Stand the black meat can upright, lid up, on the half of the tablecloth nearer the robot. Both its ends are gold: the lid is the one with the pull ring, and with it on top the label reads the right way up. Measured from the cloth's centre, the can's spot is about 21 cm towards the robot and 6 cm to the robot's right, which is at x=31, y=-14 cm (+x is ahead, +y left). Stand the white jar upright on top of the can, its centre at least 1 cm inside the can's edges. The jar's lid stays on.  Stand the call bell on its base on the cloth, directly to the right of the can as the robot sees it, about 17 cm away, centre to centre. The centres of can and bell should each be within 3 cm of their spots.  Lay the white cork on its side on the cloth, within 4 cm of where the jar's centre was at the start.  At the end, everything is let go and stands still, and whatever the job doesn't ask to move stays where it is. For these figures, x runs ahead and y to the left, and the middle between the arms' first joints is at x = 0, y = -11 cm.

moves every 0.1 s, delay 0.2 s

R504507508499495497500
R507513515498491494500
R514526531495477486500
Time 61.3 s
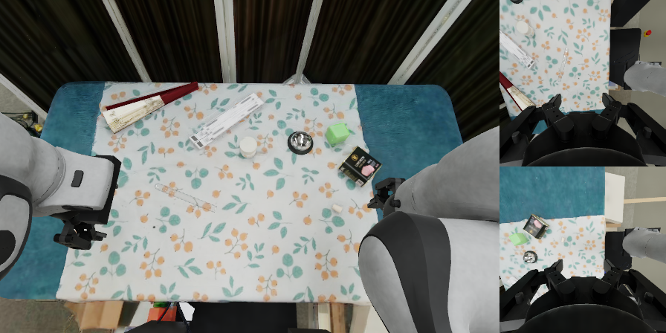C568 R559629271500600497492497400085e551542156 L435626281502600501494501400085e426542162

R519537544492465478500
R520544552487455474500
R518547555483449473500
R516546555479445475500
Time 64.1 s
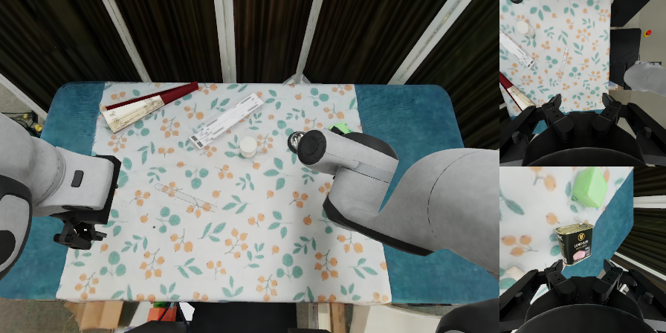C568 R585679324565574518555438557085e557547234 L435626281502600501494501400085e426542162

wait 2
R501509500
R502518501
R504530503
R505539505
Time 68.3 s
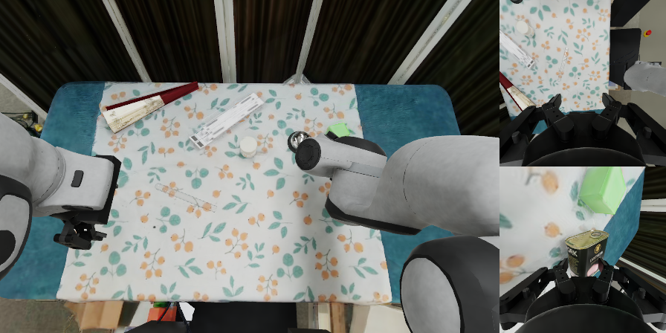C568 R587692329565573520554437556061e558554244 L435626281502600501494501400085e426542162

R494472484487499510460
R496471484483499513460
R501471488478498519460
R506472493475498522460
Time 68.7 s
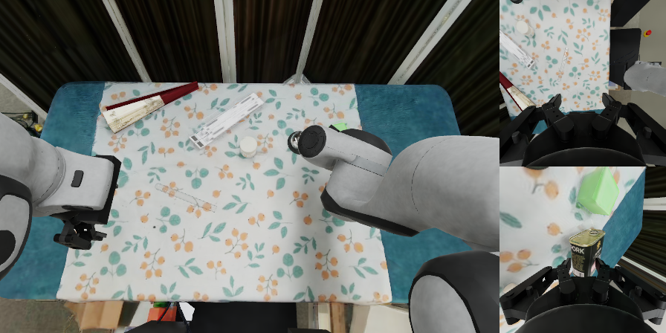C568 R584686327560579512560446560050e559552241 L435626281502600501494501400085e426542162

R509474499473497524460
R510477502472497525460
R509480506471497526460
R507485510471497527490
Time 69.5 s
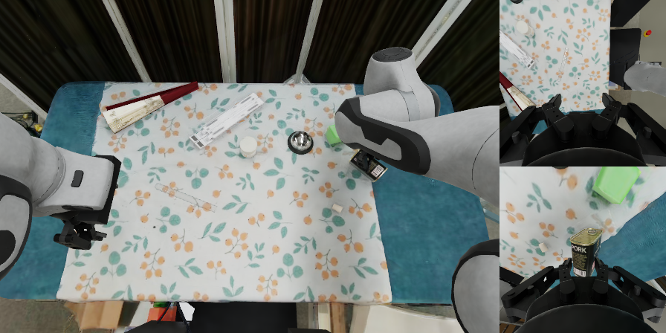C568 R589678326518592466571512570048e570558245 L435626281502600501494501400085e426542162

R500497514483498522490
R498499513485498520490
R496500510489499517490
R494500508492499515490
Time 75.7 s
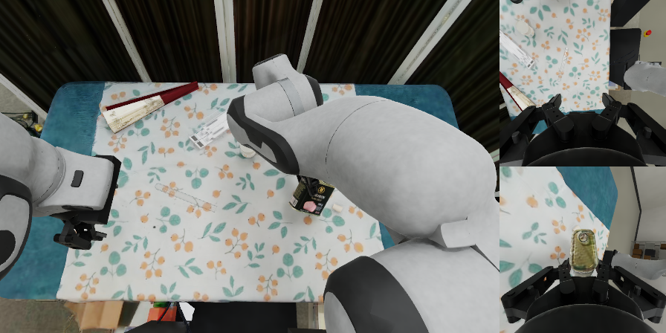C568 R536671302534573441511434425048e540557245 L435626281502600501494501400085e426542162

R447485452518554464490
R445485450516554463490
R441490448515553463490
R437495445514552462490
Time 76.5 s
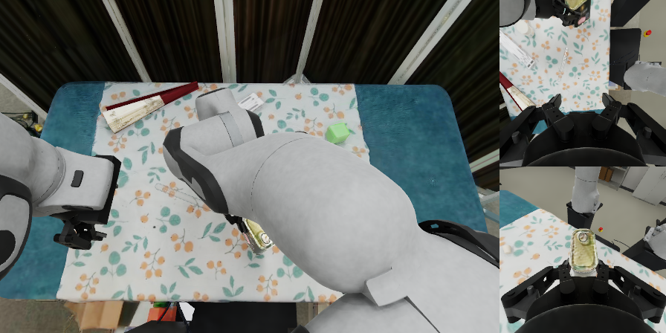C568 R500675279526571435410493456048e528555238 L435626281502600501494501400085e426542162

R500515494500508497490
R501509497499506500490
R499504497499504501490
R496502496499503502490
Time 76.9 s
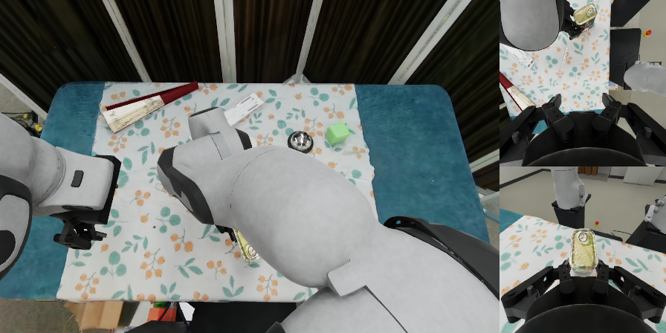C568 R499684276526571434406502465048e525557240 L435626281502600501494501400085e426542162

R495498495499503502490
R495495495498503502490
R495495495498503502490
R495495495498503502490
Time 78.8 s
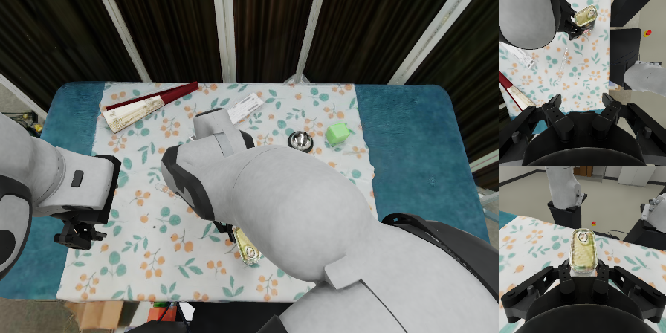C568 R498684275522570433405500469048e525558240 L435626281502600501494501400085e426542162

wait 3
R500503501
R500505501
R500506501501499500530
R499506501501499500530
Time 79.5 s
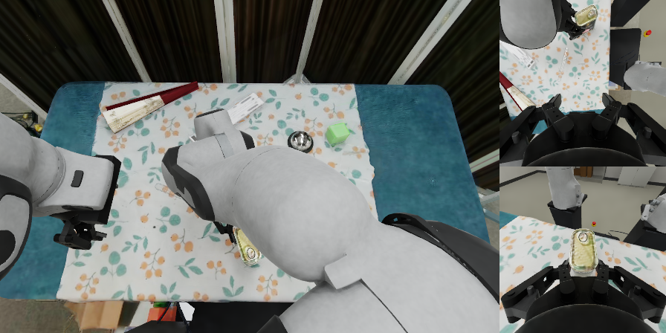C568 R499684275522570432405500468048e525558240 L435626281502600501494501400085e426542162

R499505502501499500530
R499505502501499500523
R497498509501500500514
R494491515501500500505
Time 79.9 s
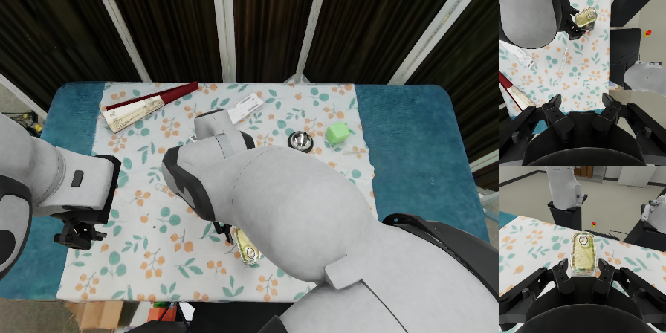C568 R499684275522570432405499468073e525558240 L435626281502600501494501400085e426542162

R489474529502499501500
R485458542503498503500
R489457561509493509507
R496462575514489515507
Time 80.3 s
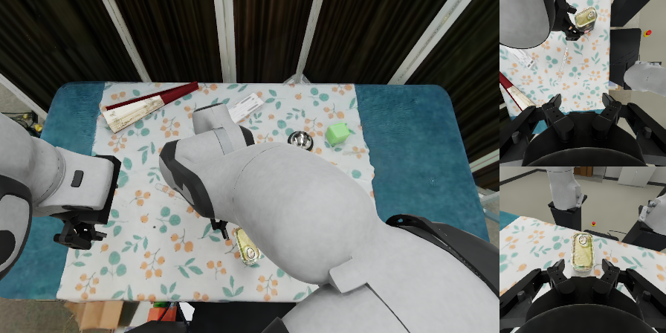C568 R496678279521571433405498468078e526557239 L435626281502600501494501400085e426542162

R505478587520484519505
R510493594524481521500
R510504598527477521500
R509510599529475520500
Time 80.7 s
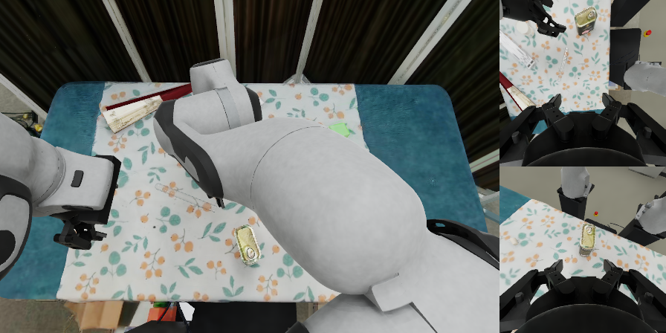C568 R496666302513585450411487456085e530554239 L435626281502600501494501400085e426542162

R507517598529474516500
R506522597529474513500
R504540580525477509500
R501557565521480506500
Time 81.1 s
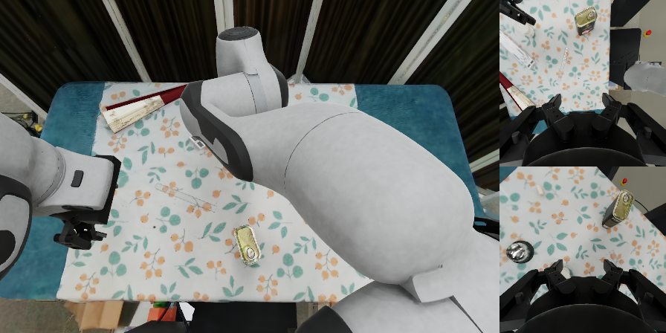C568 R501667331503598480428489432085e534555241 L435626281502600501494501400085e426542162

R498561541513487503500
R495558523508491501500
R494540512504495500500
R493524508503497500500
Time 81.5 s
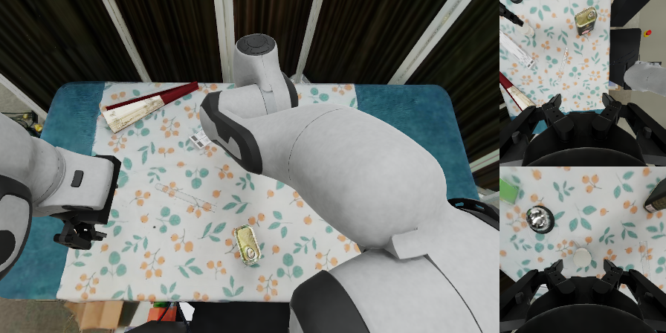C568 R503680345500600497439497421085e534559246 L435626281502600501494501400085e426542162

R494512507503498500500
R495507508503498500500
R496507507502498500500
R496507506
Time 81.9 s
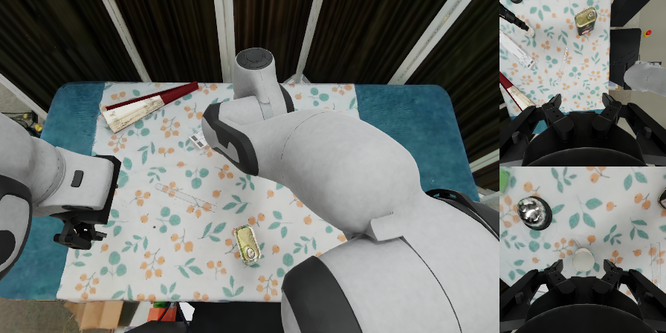C568 R503684345499600498440498420085e533562248 L435626281502600501494501400085e426542162

R497508505
R498508505
R499507504
R499504504
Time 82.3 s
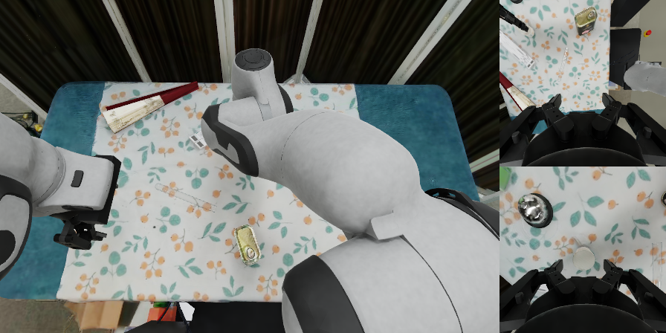C568 R502685346500600499441499419085e533562248 L435626281502600501494501400085e426542162

R499501503
R499499503
R499498501
hold
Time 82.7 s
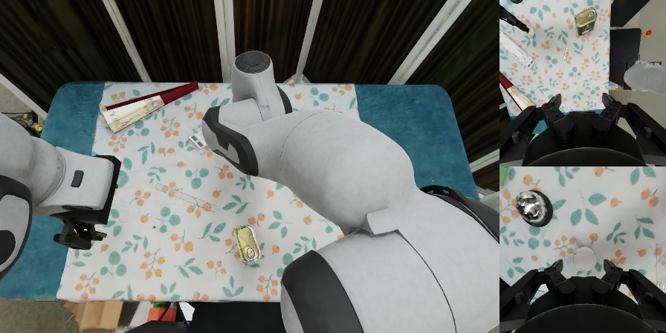C568 R502686347500600500441499419085e533563249 L435626281502600501494501400085e426542162

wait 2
R501500498
R501500498
R501500498
R501500498
R501500498
R501500498
R500505497
R500511496
R500517496
R499521496
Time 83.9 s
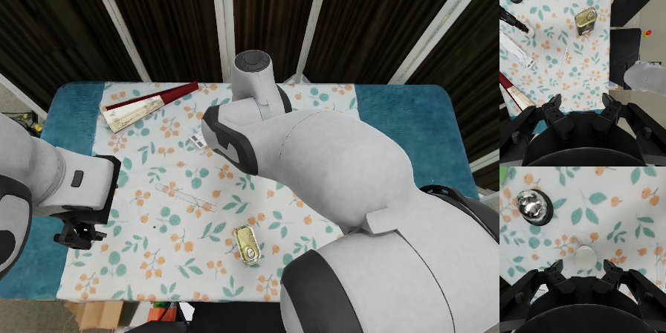C568 R502687347500600499441499419085e533564250 L435626281502600501494501400085e426542162

R499522498
R498521501
R498514502
R497508503503501501500
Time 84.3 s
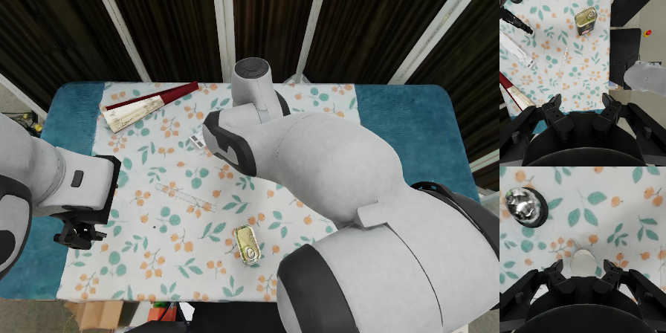C568 R502693345500600497441498419085e533566251 L435626281502600501494501400085e426542162

R497502504503501501460
R497500504503501501460
R497499504503501501460
R497499503503501501460
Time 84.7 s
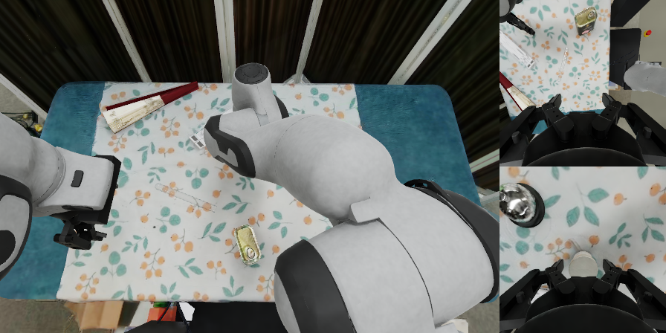C568 R502695345500600497441498419073e532567252 L435626281502600501494501400085e426542162

R498500502502501500460
R499501500501501500460
R499491498501500500460
R499481498500500500460
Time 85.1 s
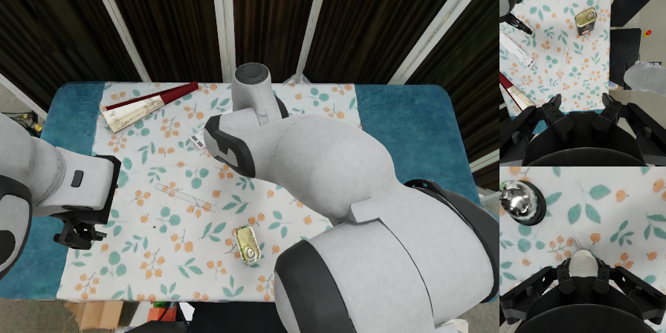C568 R502694346500600499441499419051e532567252 L435626281502600501494501400085e426542162

R500459497500498500460
R501439496
R502422482499495499490
R503412469498493499490
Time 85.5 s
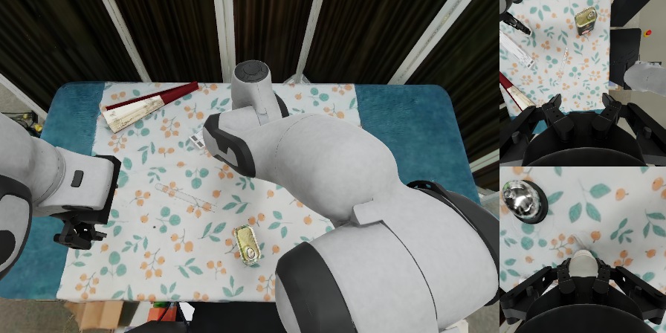C568 R501689348499600501441500419051e533564249 L435626281502600501494501400085e426542162

R504424443498491499490
R506439422497490499490
R509463404497489498490
R511480395497489498490
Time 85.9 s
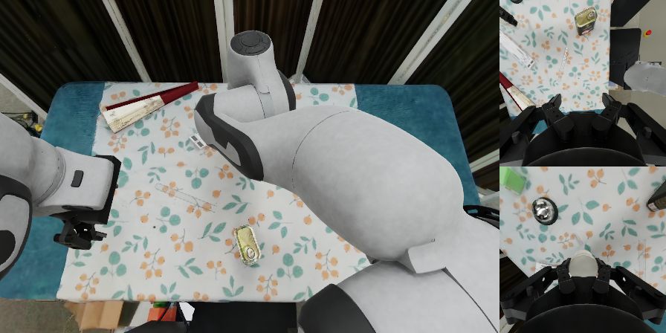C568 R499666341498600502444501417051e536553238 L435626281502600501494501400085e426542162

R512490392498488498490
R512494394500488499490
R511494396501489500490
R511493398501489500490
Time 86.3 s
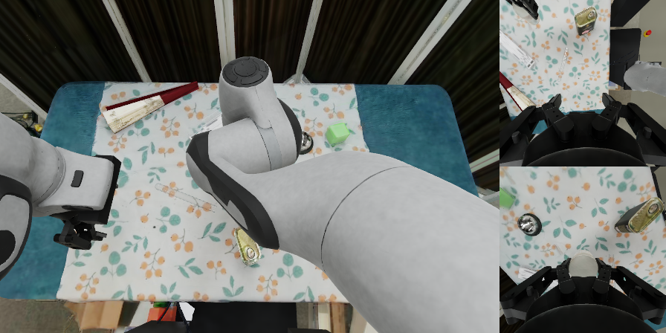C568 R498663313500600498452499412051e541541220 L435626281502600501494501400085e426542162

R511494402502490501490
R510496406502492501490
R509503422502494502490
R508509437501497502490
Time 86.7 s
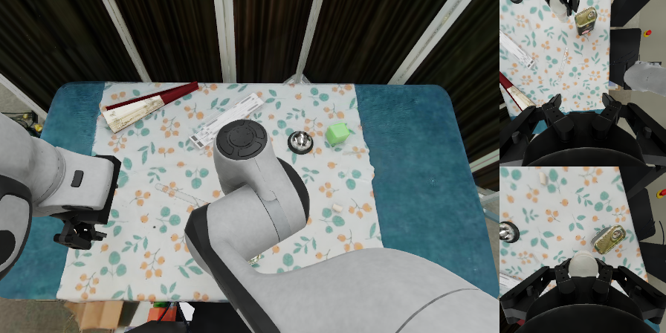C568 R499664286501600498461499408050e546536203 L435626281502600501494501400085e426542162

R506511461
R504512478
R501510490
R499509495
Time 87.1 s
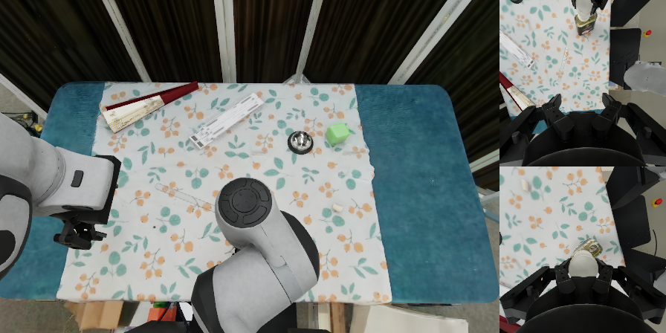C568 R500668271502600500464500407050e550534193 L435626281502600501494501400085e426542162

R497506496
R497504497
R497502497
R497501497
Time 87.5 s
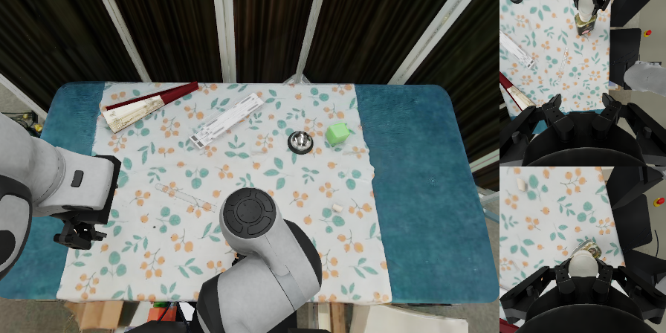C568 R501670271501600500464501407050e549534193 L435626281502600501494501400085e426542162

R497501497
R497501497
R497501497
R498500498
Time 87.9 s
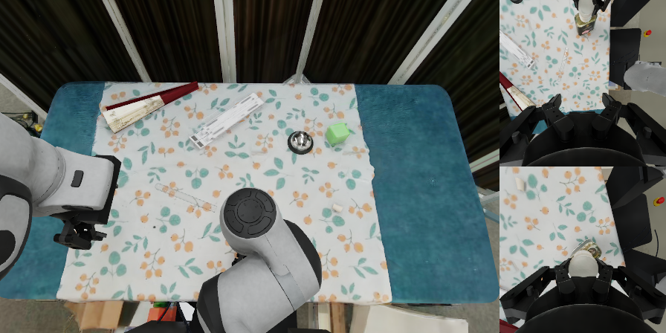C568 R501670271500600500464500407050e549534193 L435626281502600501494501400085e426542162

R498500499
hold
hold
hold
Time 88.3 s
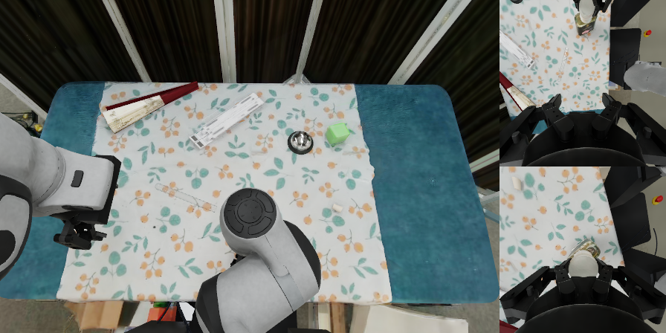C568 R500670270500600499463499407050e549534194 L435626281502600501494501400085e426542162

hold
R500501500
R500502500
R501502500500499500528
R501502500500499500528
R501502500500499500528
R501501500500499500521
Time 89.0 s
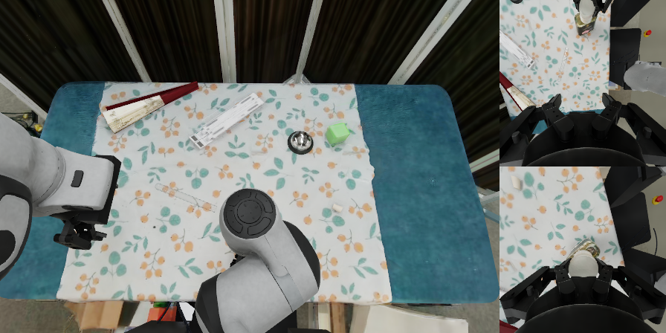C568 R500671270500600500463499407057e549534194 L435626281502600501494501400085e426542162

R501491500500499500512
R501481500
R511467504
R521453508
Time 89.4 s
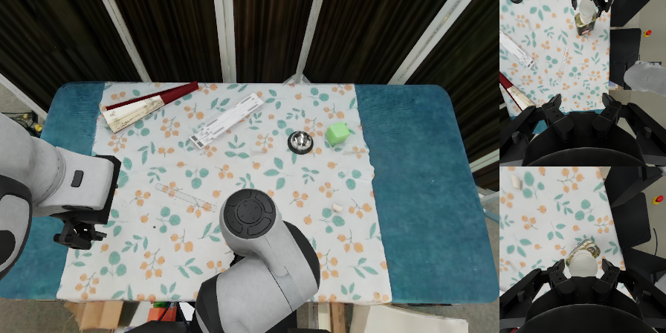C568 R500670270500600500464500407078e550534192 L435626281502600501494501400085e426542162

R544455518499501500470
R564463527500503500470
R580476532499504499473
R587487534499504498482
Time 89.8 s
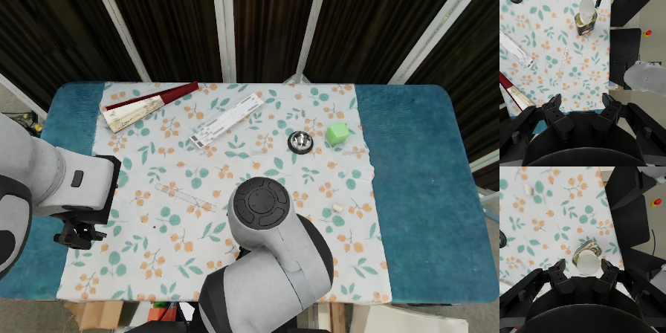C568 R507660275498600501463500407066e554534187 L435626281502600501494501400085e426542162

R589493533499503497492
R587495532498503497500
R585496533498503497500
R584498536498503497500
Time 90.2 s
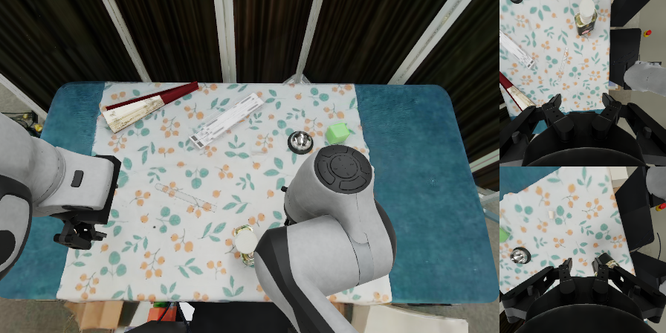C568 R532658284497600501458500409048e557534185 L435626281502600501494501400085e426542162

R581512536498503497500
R578526536497503497500
R563549530497503496500
R549568525497503496500
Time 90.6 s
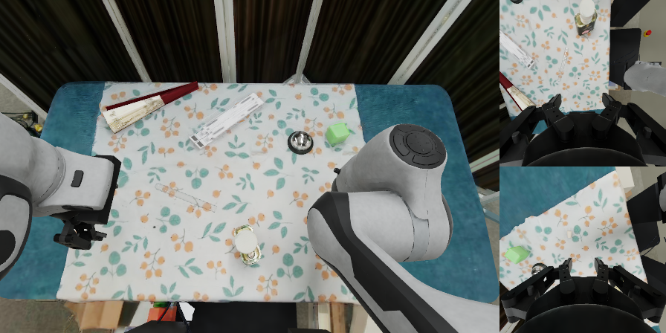C568 R555659293497600502454500411048e558535193 L435626281502600501494501400085e426542162

R530575517497502497500
R517576512497501498500
R510561510
R507546510
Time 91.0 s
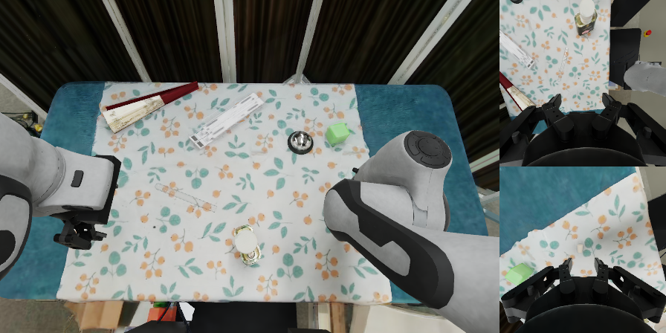C568 R566679296499600501452500412048e556537210 L435626281502600501494501400085e426542162

R504525511
R503511510
R503502510
R503498508
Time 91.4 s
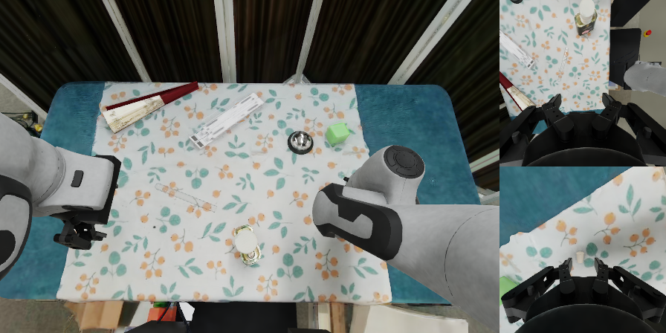C568 R567691296500600499452499412048e554541223 L435626281502600501494501400085e426542162

R502498507
R502499505
R502499504
R502500502
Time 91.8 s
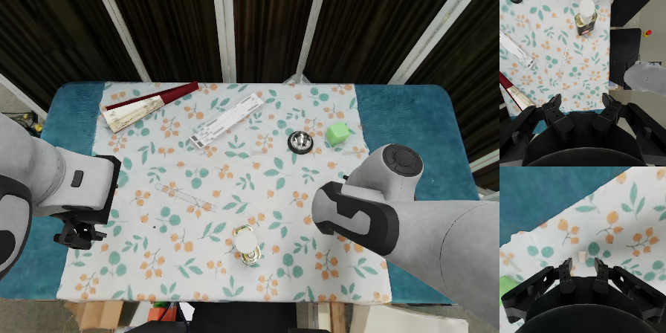C568 R567690298500600500452500412048e554541224 L435626281502600501494501400085e426542162

hold
hold
hold
hold
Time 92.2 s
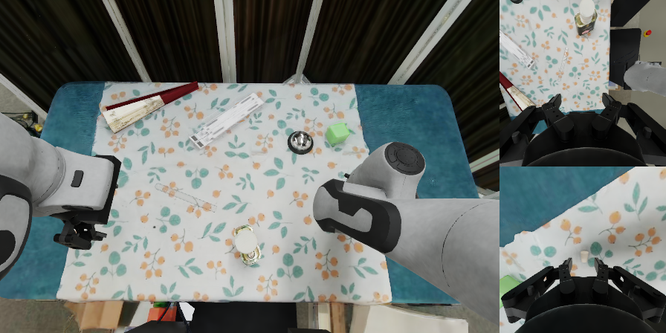C568 R568690299500600500452500412048e554541224 L435626281502600501494501400085e426542162

hold
hold
hold
hold
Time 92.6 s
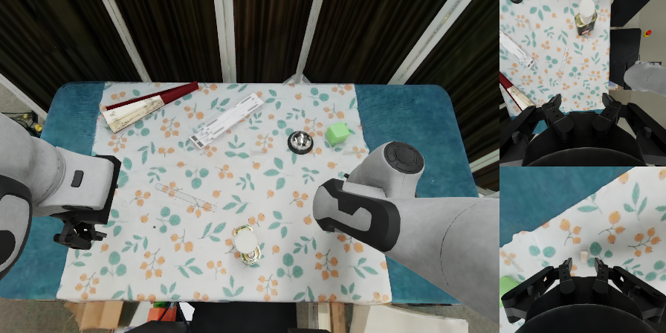C568 R567690299500600499452499412048e554542224 L435626281502600501494501400085e426542162

R500507499500502500500
R499515498500503500500
R499522499501503500500
R500526501
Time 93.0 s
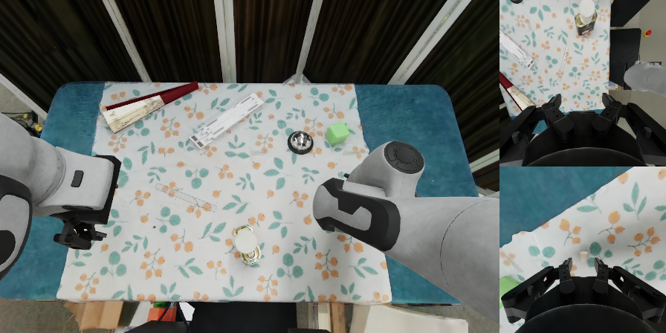C568 R567691298499600499451498413048e554542226 L435626281502600501494501400085e426542162

R502521503
R503514503
R503507505502500499460
R502503505502500499460
